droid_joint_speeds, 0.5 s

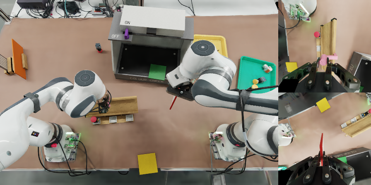R joints 52 -26 6 -145 7 119 -104, 195 -174 285, -4 2 -100, 36 93 0, 7. L joints -19 -41 -49 -158 -36 124 -134, 150 203 208, -1 -1 -100, 100 8 -1, 26. Camera -88 16 1042, 35 1 -94, 0 -100 -1

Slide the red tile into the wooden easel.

[0.02, 0.11, -0.23, -0.11, 0.49, 0.16, -0.09, 1.00, 0.00, 0.00, 0.00, 0.00, 0.00, 0.00, 0.00, 1.00]
